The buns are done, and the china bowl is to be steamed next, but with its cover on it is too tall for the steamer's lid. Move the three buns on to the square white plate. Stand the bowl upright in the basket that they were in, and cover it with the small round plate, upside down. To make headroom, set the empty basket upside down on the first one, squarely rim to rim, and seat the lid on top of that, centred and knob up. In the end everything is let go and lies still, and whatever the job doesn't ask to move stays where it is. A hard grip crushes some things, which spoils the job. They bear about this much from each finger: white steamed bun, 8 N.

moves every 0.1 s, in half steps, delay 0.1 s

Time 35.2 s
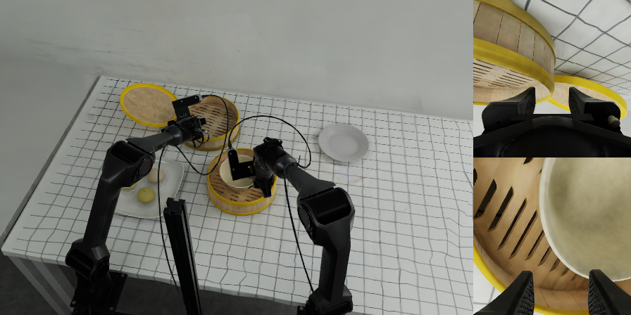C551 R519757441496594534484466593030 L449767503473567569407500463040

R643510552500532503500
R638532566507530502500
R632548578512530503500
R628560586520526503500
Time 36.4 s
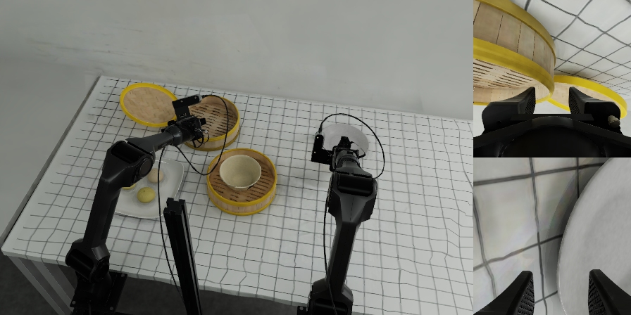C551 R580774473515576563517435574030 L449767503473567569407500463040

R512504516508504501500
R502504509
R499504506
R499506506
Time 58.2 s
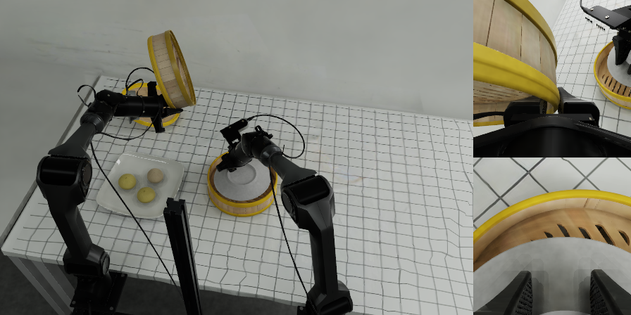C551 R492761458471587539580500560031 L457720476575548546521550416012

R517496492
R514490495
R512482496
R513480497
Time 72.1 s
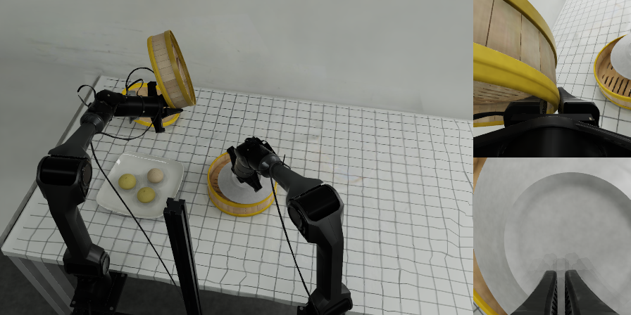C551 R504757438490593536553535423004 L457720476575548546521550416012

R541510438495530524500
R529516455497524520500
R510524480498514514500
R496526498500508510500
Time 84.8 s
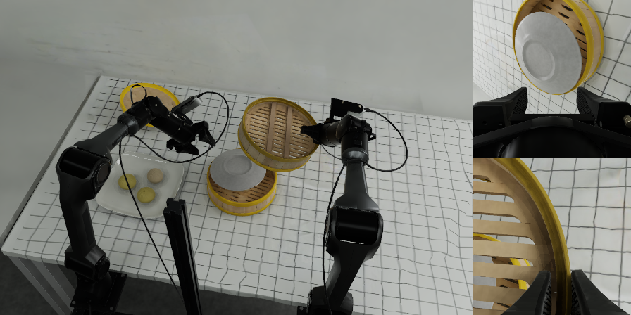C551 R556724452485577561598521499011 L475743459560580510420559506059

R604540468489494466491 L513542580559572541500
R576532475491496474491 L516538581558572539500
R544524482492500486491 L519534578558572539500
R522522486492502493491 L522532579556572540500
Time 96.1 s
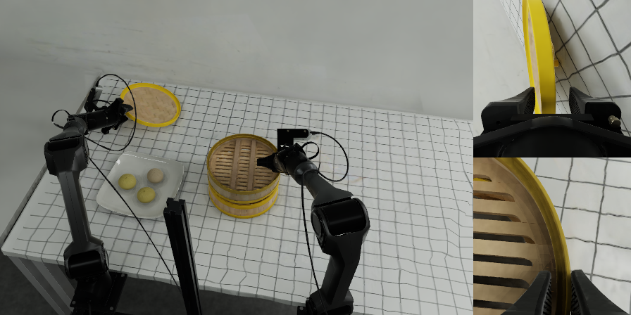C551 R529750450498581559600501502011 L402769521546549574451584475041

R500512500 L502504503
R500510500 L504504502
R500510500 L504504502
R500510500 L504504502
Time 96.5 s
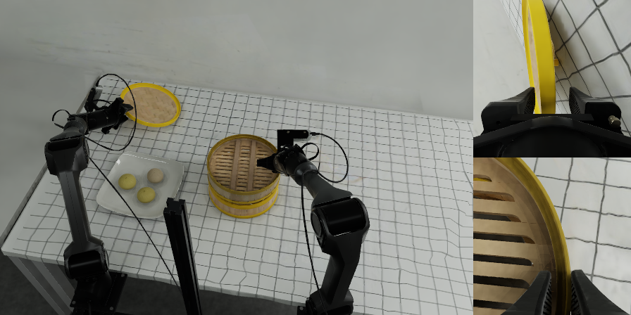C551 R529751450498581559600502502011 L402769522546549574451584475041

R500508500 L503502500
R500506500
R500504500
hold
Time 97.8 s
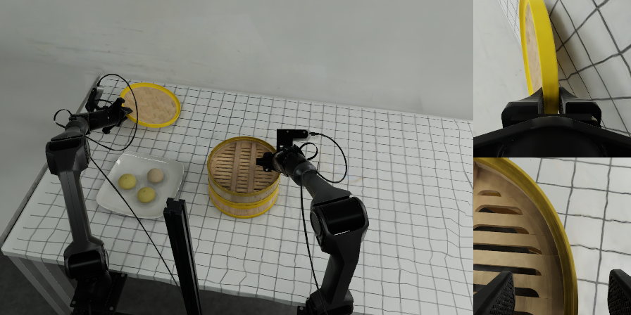C551 R528751451497579561600503501052 L403770522545550574450583474014

R505506494
R504504495
R502500496
hold
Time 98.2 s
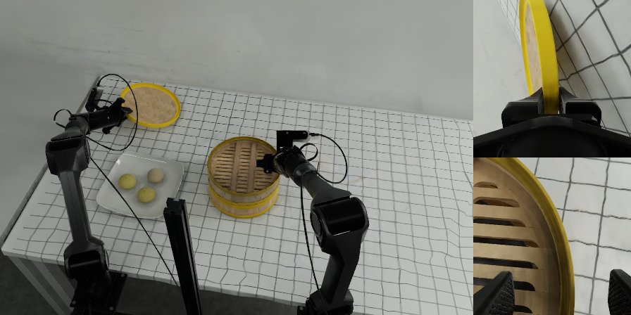C551 R529752450498580560600501502052 L403770522545550574450583474014

R501484494 L502494499
R500472493 L500486500
R484448499506502511500 L505468496498498497490
R470430510513504520500 L511448494497496492490
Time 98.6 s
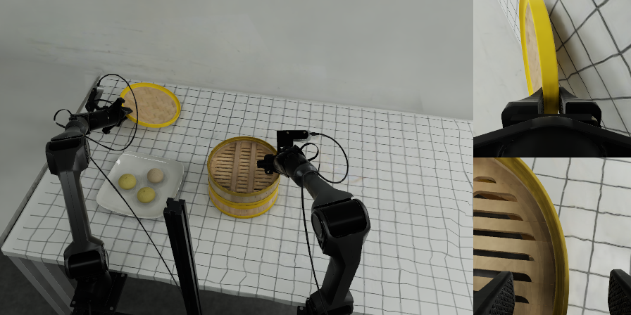C551 R529750449499581559600500503052 L403770522545550574450583474014

R441414535526506538500 L531422484490492477490
R422408552536508550500 L549398478486488465490
R402400570546508563500 L576384462476484445490
R393392577550508572500 L598382450469482430490
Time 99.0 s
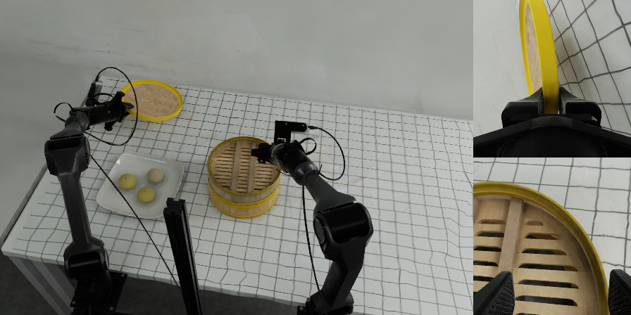C551 R519737454485569571598520501052 L408758518547550573465586463014

R386384572552502578500 L610382436462480421490
R386384565552498578500 L614382428458480419490
R392376553551494580500 L612380422454480417490
R400370544551492580500 L608378417453480415490
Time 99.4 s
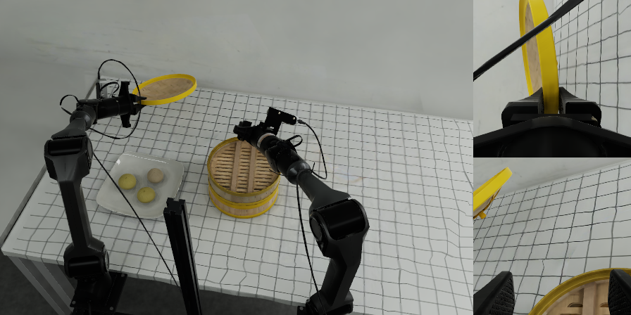C551 R504722463466541585586551509052 L424744509556546569501583444014

R412374530546490573500 L605380410451482416490
R423382518543490563500 L601382405448484416490
R444408510533492550500 L596386399445488418490
R465430507525494539500 L590388394444490420490
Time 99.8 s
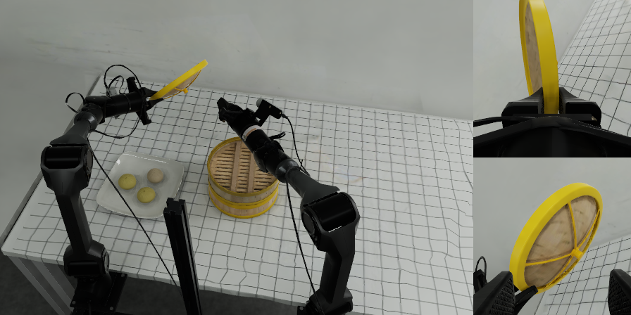C551 R489705467453506588562573529052 L440727496566538565540556427014

R483458508514498525500 L585388387442492421490
R493474508507500515500 L580390384439494421490
R498486507503502510500 L569398389444496427490
R500490507503502508500 L560408397447498434490
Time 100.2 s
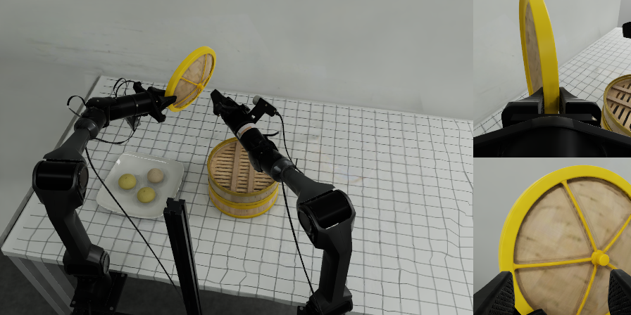C551 R486699467451495587554577535052 L455709476576528559560504420014

R500490507503500508500 L543430422460500450490
R500490507504500505500 L531446441471502462490
R500492507 L517464467485502477490
R501494504 L509476483492502486490
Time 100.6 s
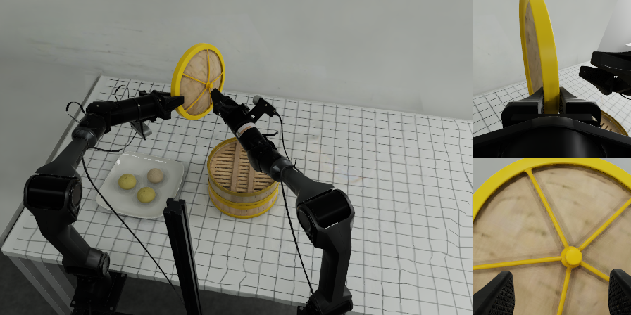C551 R486698468452493587552578535052 L460701466581522555559477423014

R501498502 L506480491498502491490
L504482492500502493490
L504482492501502494490
L504482492501502494490
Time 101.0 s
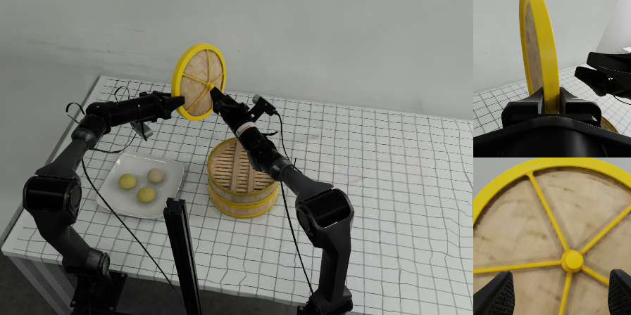C551 R486698468452492587551578536052 L460701466581521555559476423014

L504484492
L504488495
L503492498
L500496500
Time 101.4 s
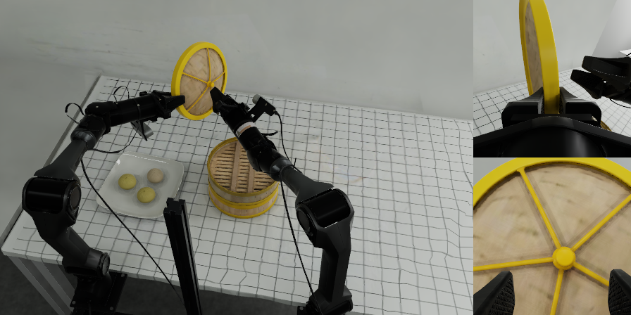C551 R486698468452492587551578536052 L461699465582520555558474423014

hold
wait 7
R498500507500500500495
R494500512500498503495
R485498527500496503495
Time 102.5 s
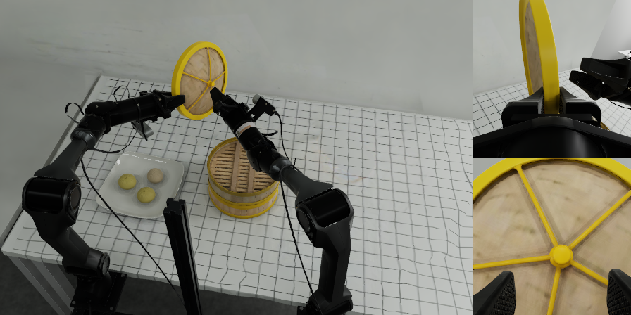C551 R485699469451492587551579535048 L461699465582519554558474422014

R481496537501496502495
R478492544501496502495
R478496547500496500495
R484498538499498498495
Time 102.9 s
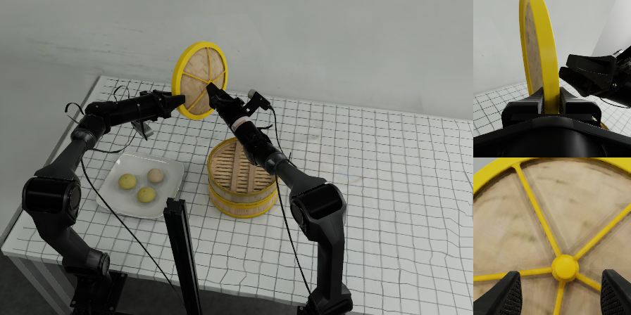C551 R481698475449490585548579538042 L461699465582519554558474422014

R491500527499500498495
R498500517499502498495
R503500510499502498495
R505500506499502498495
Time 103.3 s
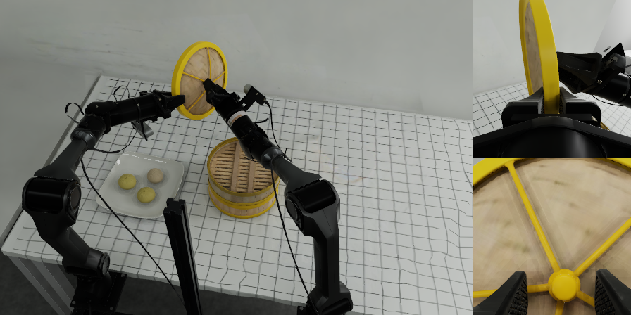C551 R479698478448490585548579538035 L461699465582519554558474422014

R504500505499502498495
R504500505499502498495
R504500505499502498495
R505500504499502498495
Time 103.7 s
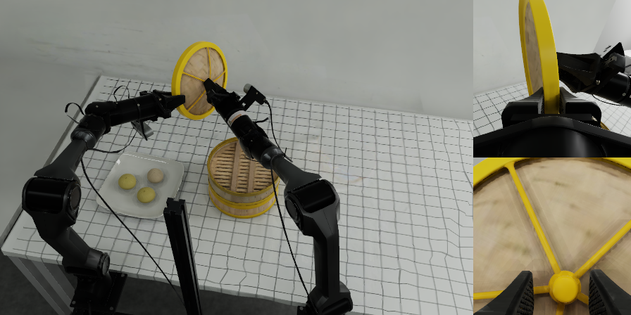C551 R479698478449490585548579538029 L461699465582519554558474422014

R504500502499500498495
R504502502499500498495
R501500502500500500495
R500498500500500500495
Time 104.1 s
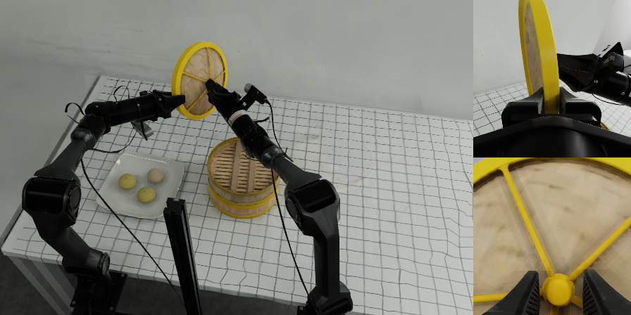C551 R480698479449491586549579537022 L461699465582519554558474422014

R499498498500500500495
R499498498500500500495
R499498498500500500495
R499498498500500500495
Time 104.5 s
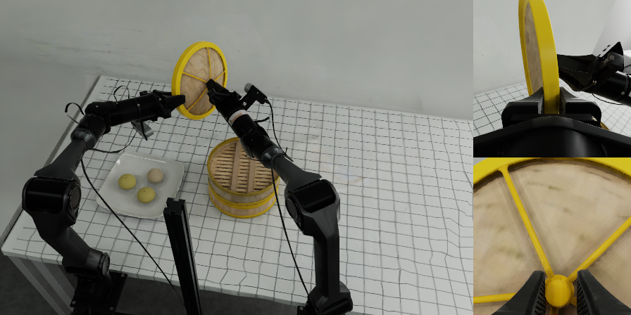C551 R480698479449491586549579537016 L461699465582519554558474422014

R499498498500500500495
R499498498500500500495
R499498498500498500495
R499498498500500500487 L500500500500500500540
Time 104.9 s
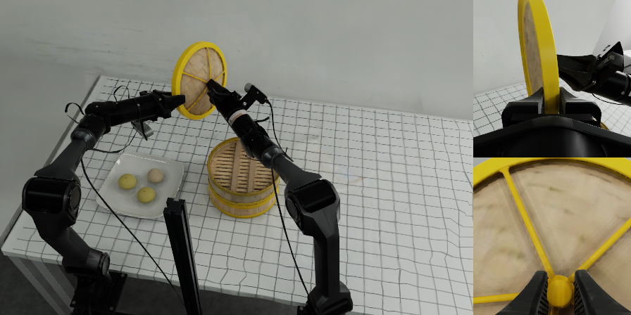C551 R480698479449491586549579537014 L461699465582519554558474422014

R499500498500500500487 L502500499500500500540
R499498498503500500487 L500502500500500500540
R499494498 L500506500498500501529
R499494498 L500508500498500501514
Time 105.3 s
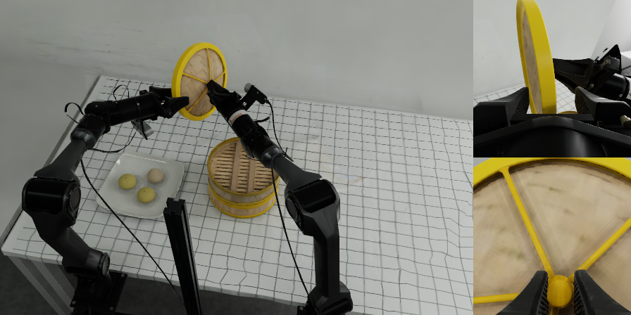C551 R480699479449493586550579536014 L461698465582518555557475422064

R499494498 L500508500498500501505
R500494500 L500506500
L498506501
L498506501
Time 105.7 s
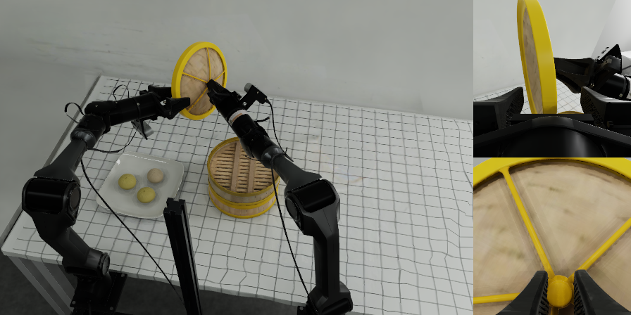C551 R480698479449491586549579537014 L461698465582518555557475422069

L493504498
L490502493
L474500482
L460496470501500504500
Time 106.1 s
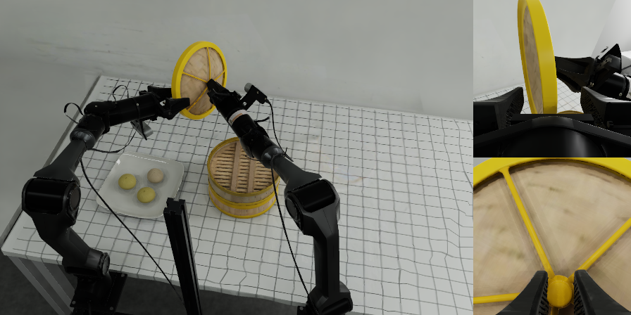C551 R480698479449491586549579537014 L460698464582518554557474422069

R507504502496502495490 L450502460509502516500
R514506505496504491490 L446510453515502526500
R530518507488510474490 L454526452527504542500
R546526510481514459490 L462538456538506556500
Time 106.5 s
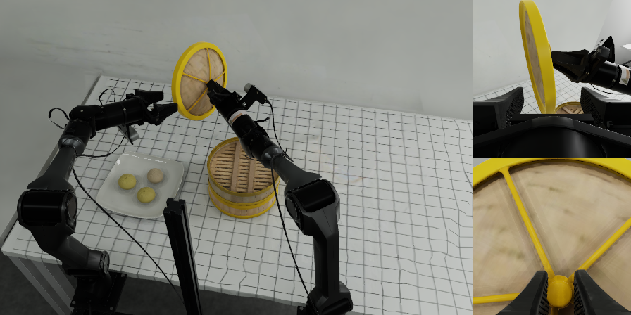C551 R480699479450493586551578536014 L452697458580522555559484421069

R561538501473516438490 L467546460545508569500
R567542489467516424490 L466550465550508575500
R552552463463502415490 L460550470551508577500
R538560441460488415490 L456548476552508578500
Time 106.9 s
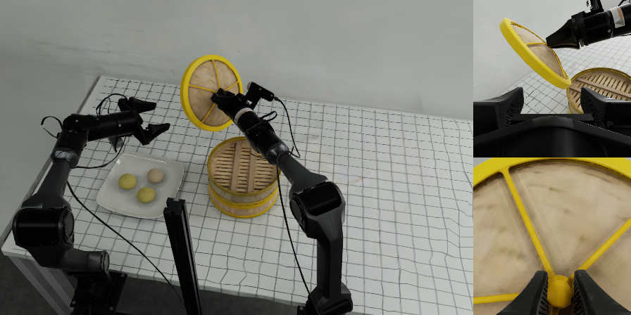C551 R489709478460528587580556519014 L447705450572537558551529419069

R527568417454474417490 L456542476552512578500
R527574404451470422490 L455538477553512580500
R537572396450466425490 L451532479552514581500
R547570396451464429490 L450530480552516581500
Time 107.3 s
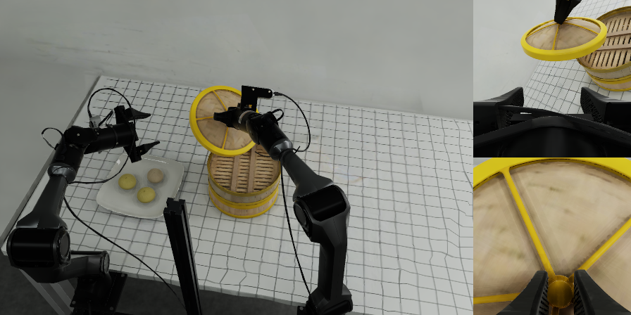C551 R494722465469565569595523522014 L440711444559548565524567429069

R550562411458470442490 L447524483549516581500
R549554425464476452490 L447522483549518581500
R536536452477486470490 L448516484549518581500
R527522469487492483490 L448514484549520584500
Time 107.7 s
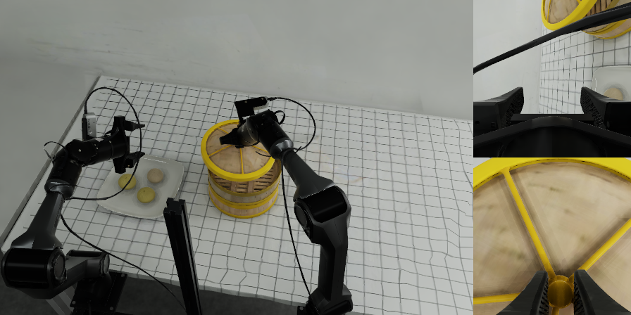C551 R500732453479585549594503534014 L433716440545553572484584449069

R518510484493496490490 L449508486547520585500
R514504489495498494490 L449504486546520583500
R513500490496500495490 L450500488546520583500
R511500492 L453498488544522584500
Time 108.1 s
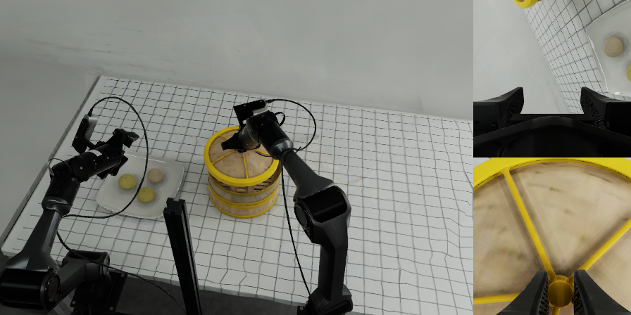C551 R501733452480586548593501537014 L425718437531552580443577473069

R511500492 L457496487544522584500
R511500492 L460492488543522586500
R511498492 L463490488543522586500
R509498496 L466488488543522586500
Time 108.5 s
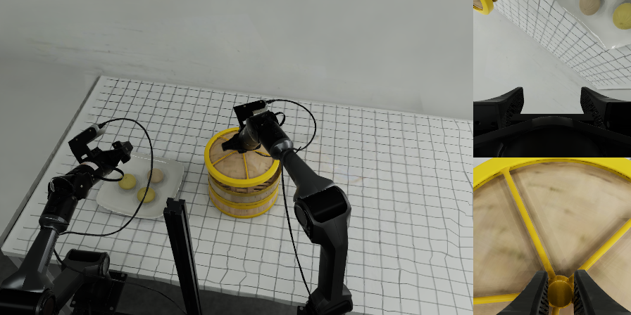C551 R501733451481587546593501537014 L419719433520546587412547496069

R506498498 L473486491539520578500
R506500501 L478484491535518572500
L485484494527512555500
L489488496520508540500
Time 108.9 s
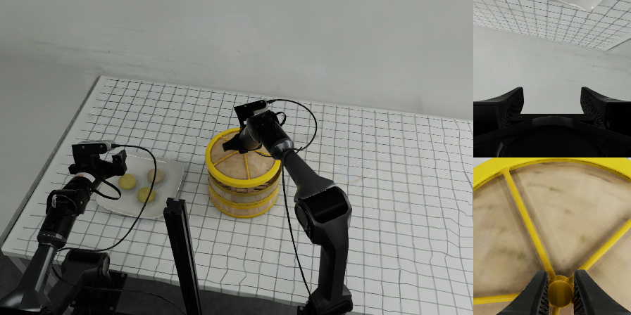C551 R502733451482587546593500537014 L415718431514536592401509512069

L494488499514504522500
L497488502511502512500
L500488503508502504500
L501488504506502501500
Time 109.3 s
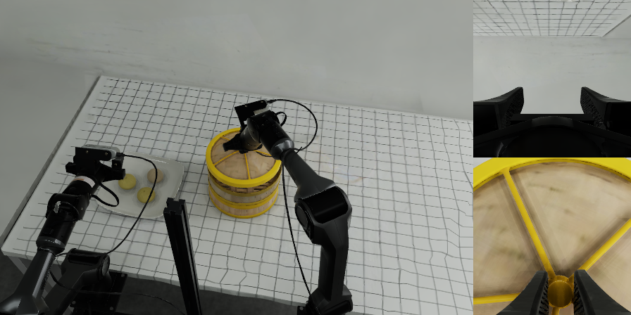C551 R502733451482587546593500537014 L414718430513534593401499514069

L501490504506502501500
L501490504506502501500
L500490503
L498494501
